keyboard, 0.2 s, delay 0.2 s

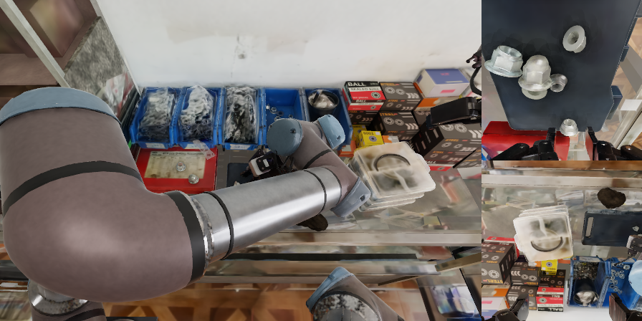R 371 332 291, 2 87 49, -100 2 -1, 87. L 6 677 359, -65 76 -1, 1 -1 -100, 37. Camera 765, -1 84 54, 100 1 0

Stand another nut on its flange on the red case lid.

L> a10 f10 x1
